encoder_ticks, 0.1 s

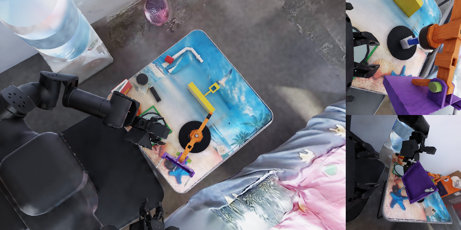R joints -36 -85 136 -115 -75 -46 14, 127 -247 149, 50 71 -49, 37 -69 -62, 59. L joints -14 22 -58 -105 24 58 -3, 332 -67 63, 28 -54 -79, -87 -49 2, 49. Camera 313 -153 1497, 7 9 -99, 78 -62 0
1640,1079,3591,745,1196,1523,2209,59,1887,2302,1393,849,2318,2705,2017,49

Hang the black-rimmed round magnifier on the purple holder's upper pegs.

1640,1079,3591,745,1196,1523,2209,60,1874,2286,1393,873,2317,2722,2019,49
